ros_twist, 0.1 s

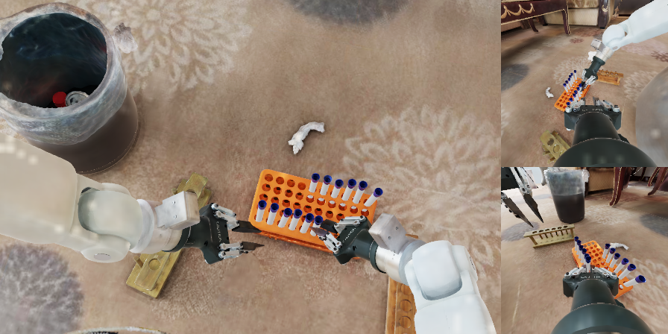R 454 -25 77, 26 68 -69, 92 -39 -3, 12. L 363 62 206, 33 -62 -71, -89 -45 -1, 24. Camera 87 -15 1212, 36 12 -92, 31 -95 0

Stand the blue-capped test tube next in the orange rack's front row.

right_twist: {linear: {x: -0.002, y: 0.003, z: -0.026}, angular: {x: 0.00, y: 0.00, z: 0.00}}
right_gripper: {position: 0.000}
left_twist: {linear: {x: 0.000, y: 0.000, z: 0.000}, angular: {x: 0.00, y: 0.00, z: 0.00}}
left_gripper: {position: 0.025}
